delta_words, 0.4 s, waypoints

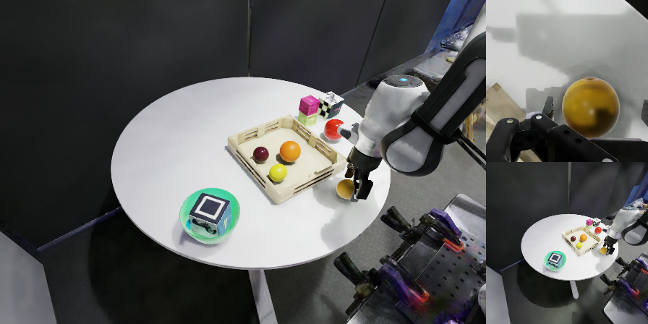R 326 584 483, 0 100 0, -12 0 -99, 88. Camera 622, 1 70 71, 100 -1 0

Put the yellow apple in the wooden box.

R left 4 down 11 away 7 tipaway 0
